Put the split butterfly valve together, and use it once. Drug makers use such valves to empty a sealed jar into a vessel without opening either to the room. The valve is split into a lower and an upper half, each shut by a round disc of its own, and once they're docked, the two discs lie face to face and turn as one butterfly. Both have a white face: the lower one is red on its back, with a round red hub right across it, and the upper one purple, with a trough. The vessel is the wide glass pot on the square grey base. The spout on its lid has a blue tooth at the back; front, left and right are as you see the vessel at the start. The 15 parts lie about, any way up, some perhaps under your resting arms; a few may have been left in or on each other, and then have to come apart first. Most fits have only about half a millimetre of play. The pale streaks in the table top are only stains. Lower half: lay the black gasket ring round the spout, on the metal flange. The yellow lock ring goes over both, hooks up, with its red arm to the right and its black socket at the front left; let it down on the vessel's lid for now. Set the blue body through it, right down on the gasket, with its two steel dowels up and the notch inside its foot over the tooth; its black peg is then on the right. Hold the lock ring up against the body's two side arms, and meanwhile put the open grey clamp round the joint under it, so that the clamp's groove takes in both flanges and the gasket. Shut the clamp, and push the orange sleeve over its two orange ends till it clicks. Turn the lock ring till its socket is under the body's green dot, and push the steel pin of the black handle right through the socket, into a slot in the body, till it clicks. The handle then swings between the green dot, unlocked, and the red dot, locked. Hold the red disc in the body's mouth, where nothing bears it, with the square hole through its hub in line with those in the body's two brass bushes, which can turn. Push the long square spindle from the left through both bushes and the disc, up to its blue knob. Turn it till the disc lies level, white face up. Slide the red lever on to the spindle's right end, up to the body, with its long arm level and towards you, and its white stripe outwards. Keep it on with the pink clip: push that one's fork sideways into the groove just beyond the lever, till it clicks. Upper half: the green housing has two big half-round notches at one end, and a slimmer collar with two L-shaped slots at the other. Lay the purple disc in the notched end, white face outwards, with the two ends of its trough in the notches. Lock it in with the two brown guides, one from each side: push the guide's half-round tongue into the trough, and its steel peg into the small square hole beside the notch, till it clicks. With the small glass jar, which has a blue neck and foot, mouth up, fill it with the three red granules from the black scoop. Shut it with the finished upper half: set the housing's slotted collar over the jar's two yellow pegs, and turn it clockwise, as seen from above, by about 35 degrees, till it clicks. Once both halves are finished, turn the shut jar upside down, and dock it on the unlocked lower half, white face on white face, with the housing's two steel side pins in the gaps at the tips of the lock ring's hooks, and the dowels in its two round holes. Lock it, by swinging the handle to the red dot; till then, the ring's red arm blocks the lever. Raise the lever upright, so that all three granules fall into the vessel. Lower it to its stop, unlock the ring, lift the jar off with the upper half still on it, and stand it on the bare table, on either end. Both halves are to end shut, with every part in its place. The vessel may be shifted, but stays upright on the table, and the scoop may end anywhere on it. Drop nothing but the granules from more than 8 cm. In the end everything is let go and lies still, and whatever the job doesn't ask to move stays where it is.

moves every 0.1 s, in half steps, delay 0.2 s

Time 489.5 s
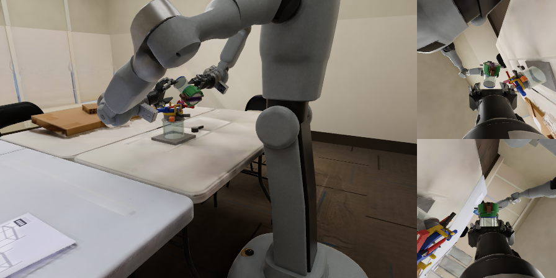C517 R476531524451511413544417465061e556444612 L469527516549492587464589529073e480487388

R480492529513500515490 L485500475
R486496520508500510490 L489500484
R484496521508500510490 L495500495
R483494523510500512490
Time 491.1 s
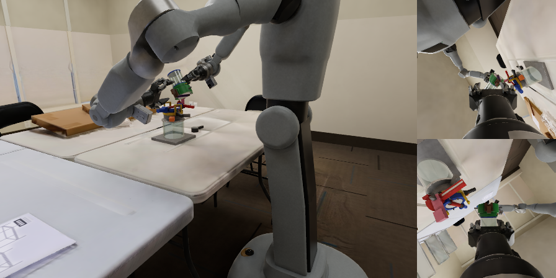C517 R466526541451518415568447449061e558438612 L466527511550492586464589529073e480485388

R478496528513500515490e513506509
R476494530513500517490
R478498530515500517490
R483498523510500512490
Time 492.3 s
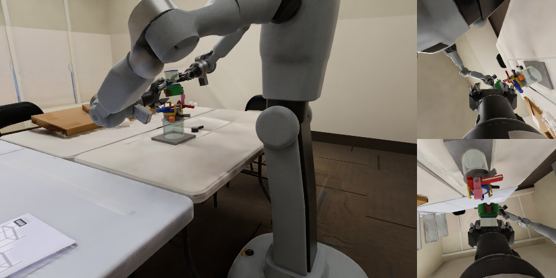C517 R458526552448524418581483444061e561441614 L466527511550492586464589529073e480485388

R488504510506502509490
R490506508506502509490e518524512
R495508505505500507490e522532514
R493504507
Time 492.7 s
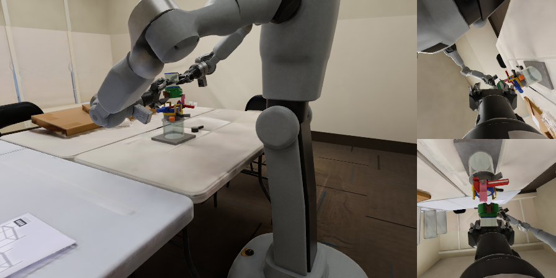C517 R457528554447525419582491444061e564445617 L466527511550492586464589529073e480485388

R491504506501502504490
R493508507e515524509
R493508505503502505490e520530512
R493506507
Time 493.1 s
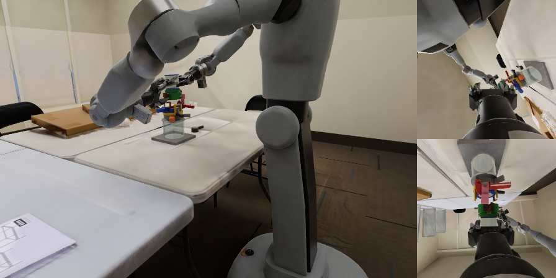C517 R457530554447525419583494444061e566449618 L466527511550492586464589529073e480485388

R493504505501502504490
R495506505
R493506505503502505490e517528507
R493504503e520532510
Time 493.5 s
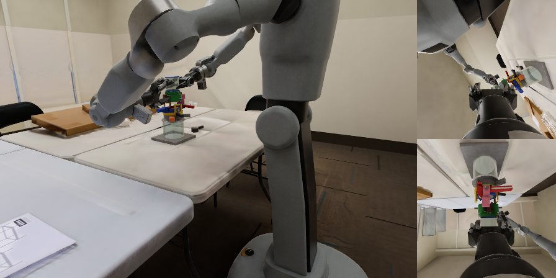C517 R457532554446525420583497444061e568454620 L466527511550491586464589529073e480485388

R493496505
R495496503
R495498503
R495498503
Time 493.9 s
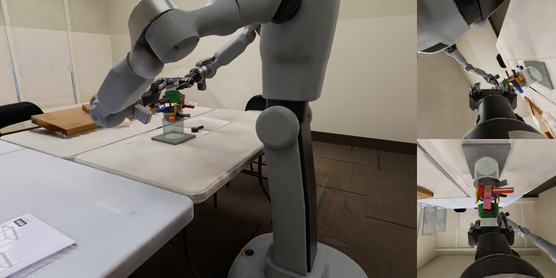C517 R457533554446525420583499444061e571457621 L466527511550491586464589529073e480485388

R495498503
R495498503
R495498503
R497498504
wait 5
R500500500502500498490
R500506500
R500512500e509524504
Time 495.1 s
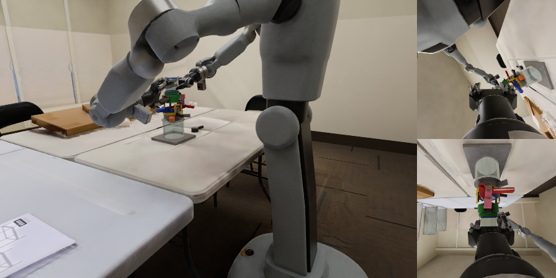C517 R456533555445526420582499443061e571458621 L466527511550491586464589529073e480485388

R502512498e513530505
R500508500
R500506500
R500508500
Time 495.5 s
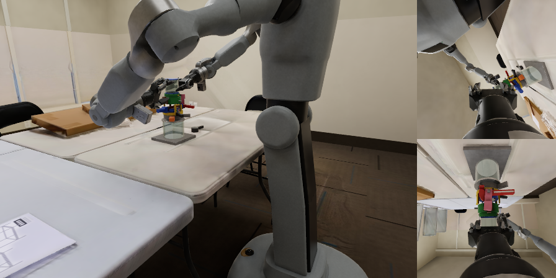C517 R456534555445526421582499443061e572460621 L466527511550491586464589529073e480485388

R500508498
R500510498e508524502
R502512498e512528502
R502510500
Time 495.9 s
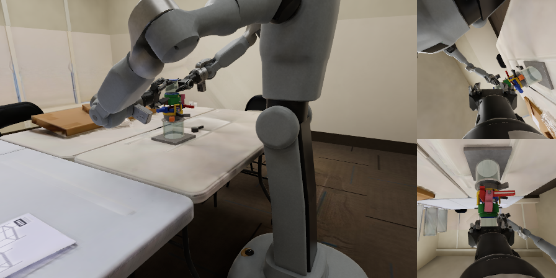C517 R456535555445526421582499443061e572462621 L466527511550491586464589529073e480485388

R502508500
R500508498
R500508498
R501508496e506520501
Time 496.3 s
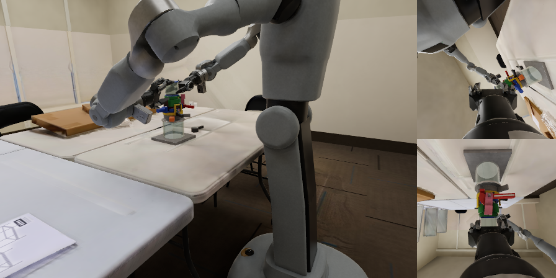C517 R456537555445526421582499443061e574465622 L466527511550491586464589529073e480485388

R501508496e508522502
R502508500
R502512500
R502512500
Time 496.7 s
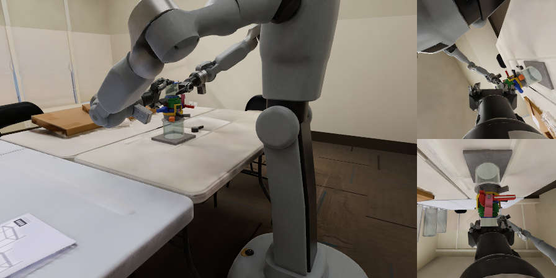C517 R456538555445526421582499443061e574468622 L466527511550491586464589529073e480485388

R500510498
R500508498
R500506498e506516499
R500506498e506516499
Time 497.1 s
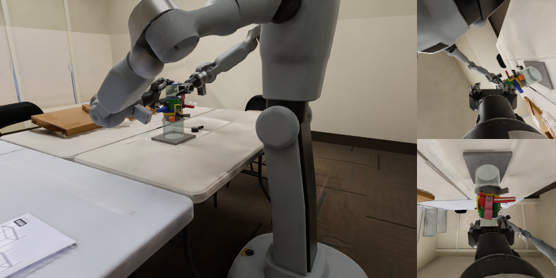C517 R456540555445526421582499443061e574469622 L466527511550491586464589529073e480485388

R500500500
hold
hold
hold
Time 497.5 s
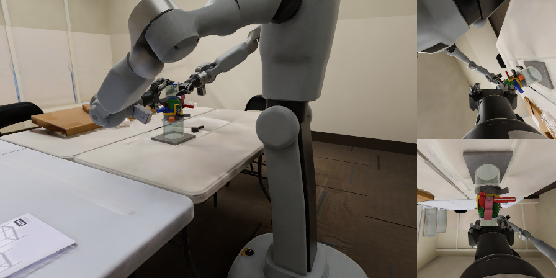C517 R456540555445526421582499443061e575471622 L466527511550491586464589529073e480485388

R500502500500500500520
R500500500500500500520
R500500500500500500518
R502502500500500500506
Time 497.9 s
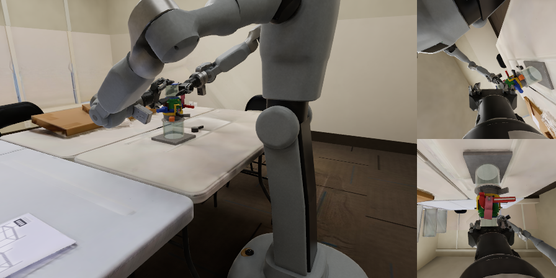C517 R456539555445526421582499443068e575471622 L466527511550491586464589529073e480485388

hold
hold
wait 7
R507500507 L501506506495498505460
R515496517 L502512513488496508460
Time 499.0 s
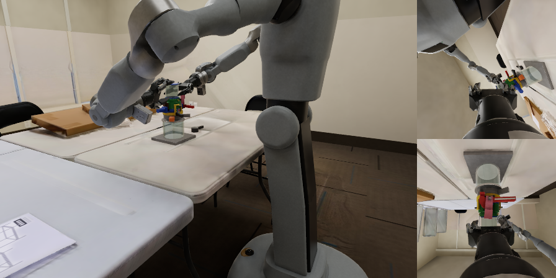C517 R456539555445526421582499443080e576471622 L466527511550491586464589529073e480485388

R518494524 L503512515486496509470
R515490525 L505510515488498510489
R512490521 L504506513491498506500
R512488521498502500460 L504506511491498506500
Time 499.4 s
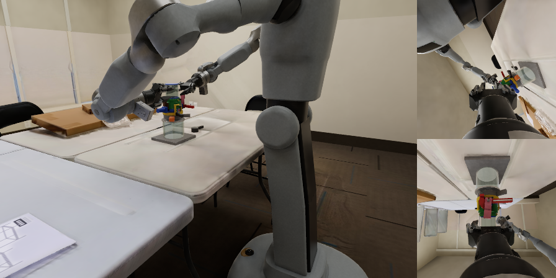C517 R459539558445526421582499443080e578470622 L466530514547501588459589521035e481482386

R513486519494502497460 L502508511491498506500
R514484521494502497462e527508505 L502506513491498506500
R514484523494504497481e528508503 L502508513491498506500
R516484523492504498492 L502506513490498508500
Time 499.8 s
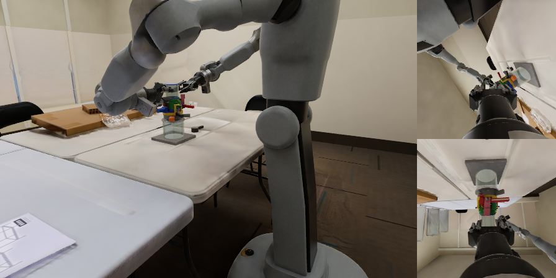C517 R462537562444525421581497442045e582469623 L466532516546510588454588514034e481481385

R517488520493502497500 L504508513491498506500
R509492514 L502502509495498505500
R509488516494504497500 L502506509493498505500e496484499
R511482516489506496500 L500510510488498508500e496480499
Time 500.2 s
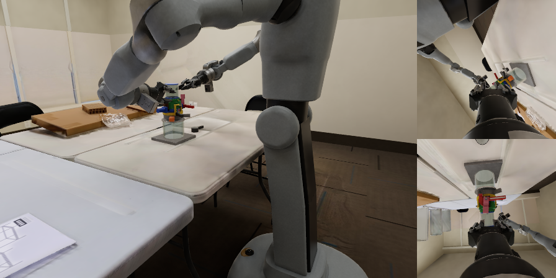C517 R465534567443522421580493441032e587470624 L467534518543518588450586507034e481479384

R515482519487506495500 L506512513488498508500
R517484518487506495500 L506510513488498508500
R517484520487506493500 L506512513486498508500
R510490512493504497500 L504504509493498505500
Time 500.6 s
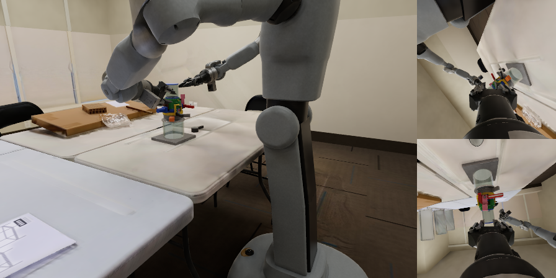C517 R467531570440518422577486438032e591470625 L466536520540527588445584499034e481476384

R510490510493504497500 L504506511493498505500
R516486513487506493500 L502514513488496510500
R521486518485508493500 L505510517486496509500
R521488516485508493500 L507508518486498509500
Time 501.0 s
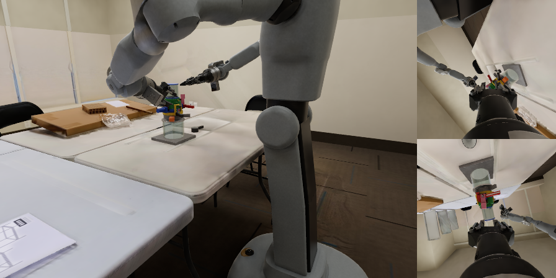C517 R470529573438515423574479436032e595470625 L467539522537536586442581491034e481476384

R515492509489504496500 L504506511491500506500
R515492509489506496500 L505508515490498508500e491490506
R520490514485508493500 L503516517486496511500e488488510
R525492517481510492500 L510514520484496511500
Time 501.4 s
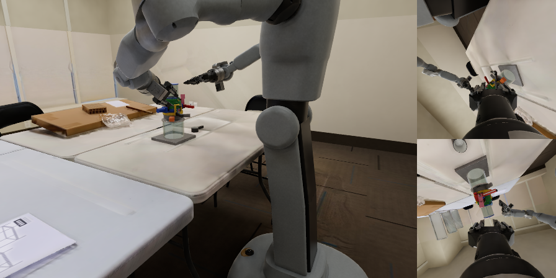C517 R473527576434510425570470435032e600470625 L467542525532545583437576483034e480475384

R520494512485506493500 L509514516486498508500
R521498508485506493500 L511514518486498509500
R522496510481510492500 L504518519481496513500
R529502510480510490500 L510514522481498513500
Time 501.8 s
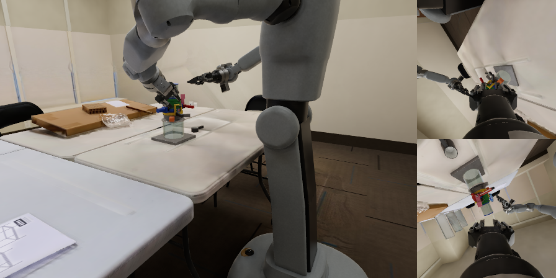C517 R477526580430505429564459435032e606470625 L467546528525557578433568472034e478474386

R519502506487506493500 L507506518490498508500
R516504503487506493500 L507508518488498510500e479492522
R520504504481508492500 L502518519481496513500e473490533
R526508505480510490500 L510516524481498513500
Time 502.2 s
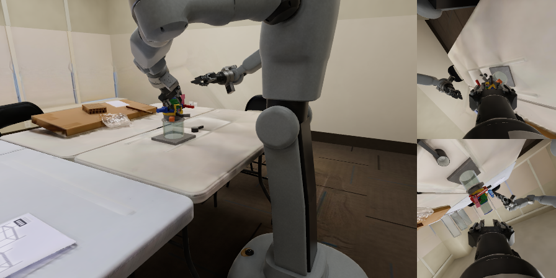C517 R481525582426501433558449436032e611470624 L468549532518567572429559463034e475475390

R518506501487506493500 L508512514488498508500
R516508499485508493500 L505502507
R520512500477512491500
R523518496480510490500
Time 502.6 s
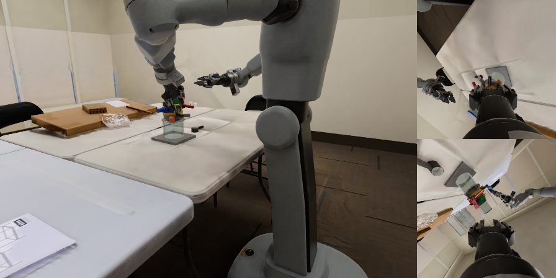C517 R485526583422497438551439440032e615471623 L469552535512575565426550456034e470475396

R520520494480508490500 Le495484503
R518516493477510491500 Le493480503
R520522490480510490500
R517522487480510490500
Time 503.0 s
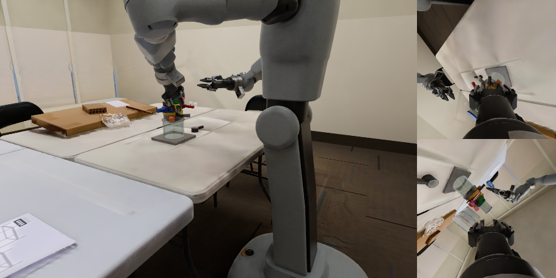C517 R488529583417493445542427446032e619472622 L469552535512575565426550455034e470474396

R512522488479510492500
R513526484479510492500
R509516487487506493500
R505516485487504493500
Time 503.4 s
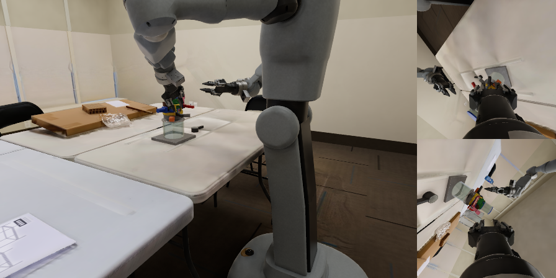C517 R492534581412491453533417455032e621473622 L469552535512576565426550455034e470472397

R502518488485508495500 Le495484503
R506526481483508493500 Le495482503
R506522479485506493500
R501520482485506495500
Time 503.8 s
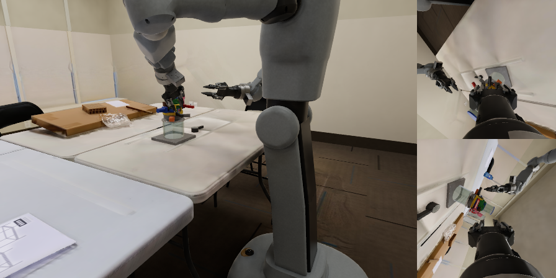C517 R493538579409490459527412462032e621475621 L469552535512575565426550455034e469471397

R498522479485506495500
R499524475485506493500
R498522477483508493500
R499514484489504496500
